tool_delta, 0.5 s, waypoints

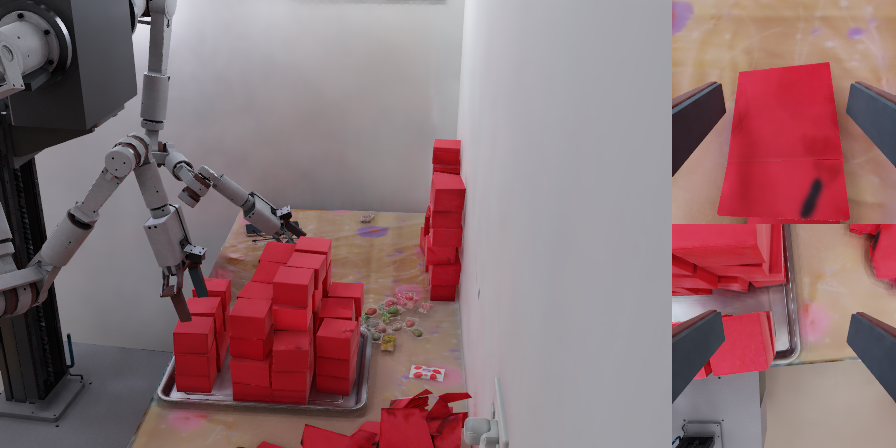R -255 782 1360, 25 97 -4, -21 2 -98, 78. L -74 920 1903, 69 69 22, 15 17 -98, 77. Camera 990, 0 41 91, 100 0 0

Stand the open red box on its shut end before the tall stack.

R500500500500500500500 L494494506500500499501
